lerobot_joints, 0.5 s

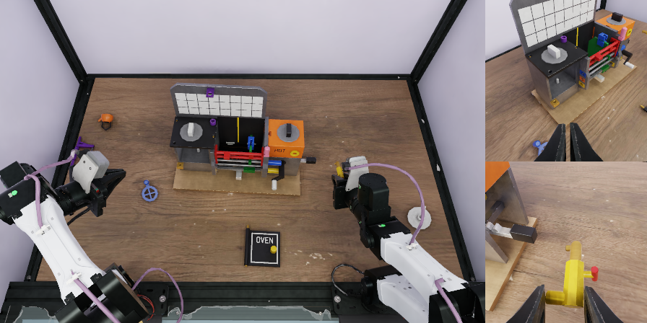R joints 11 55 14 10 1 1, 295 -244 102, 85 14 -51, 17 -98 1, 26. L joints 41 59 58 -81 67 80, 213 288 267, 66 -65 -37, -70 -72 0, 3. Camera -178 25 979, 51 -1 -86, 0 -100 1
{"right_j1.pos": 10.8, "right_j2.pos": 54.6, "right_j3.pos": 13.9, "right_j4.pos": 10.0, "right_j5.pos": 1.4, "right_j6.pos": 0.7, "right_grip.pos": 27, "left_j1.pos": 40.9, "left_j2.pos": 58.8, "left_j3.pos": 58.1, "left_j4.pos": -80.6, "left_j5.pos": 67.1, "left_j6.pos": 80.2, "left_grip.pos": 3}

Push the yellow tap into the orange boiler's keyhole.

{"right_j1.pos": 34.7, "right_j2.pos": 54.3, "right_j3.pos": 19.0, "right_j4.pos": -1.3, "right_j5.pos": 28.2, "right_j6.pos": 19.5, "right_grip.pos": 0, "left_j1.pos": 40.9, "left_j2.pos": 58.8, "left_j3.pos": 58.1, "left_j4.pos": -80.6, "left_j5.pos": 67.1, "left_j6.pos": 80.2, "left_grip.pos": 2}
